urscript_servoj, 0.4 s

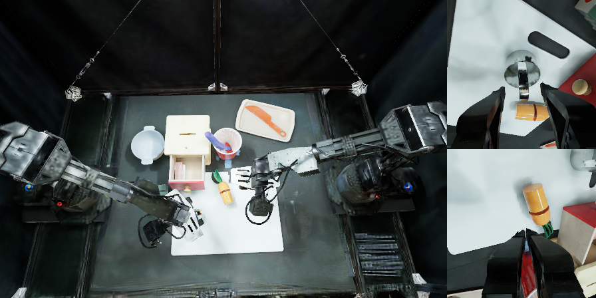R joints 1 2 27 -1 43 -86, -7 -69 101, 0 30 -96, 2 96 30, 0. L joints -18 9 22 10 51 125, -94 83 75, 9 -15 -98, 87 50 0, 46. Camera -239 9 919, 40 -3 -91, -3 -100 1
servoj([0.0216, 0.0345, 0.4707, -0.0187, 0.7490, -1.4958]) # right
rq_move(255) # right
servoj([-0.3224, 0.1528, 0.3886, 0.1733, 0.8841, 2.1820]) # left
rq_move(86) # left

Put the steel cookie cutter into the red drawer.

servoj([-0.3215, 0.1528, 0.3927, 0.1734, 0.8823, 2.1820]) # left
rq_move(105) # left
